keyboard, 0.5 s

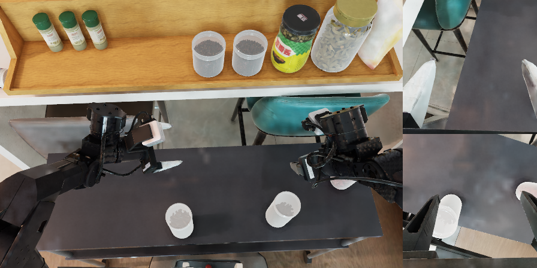R 241 698 285, -16 89 43, 94 0 35, 89. L -75 723 335, 81 49 33, 28 17 -94, 85. Camera 776, -1 89 45, 100 1 0

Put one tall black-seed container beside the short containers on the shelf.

R> x1 L> a42 f68 s96 k6 e28 l7 x1
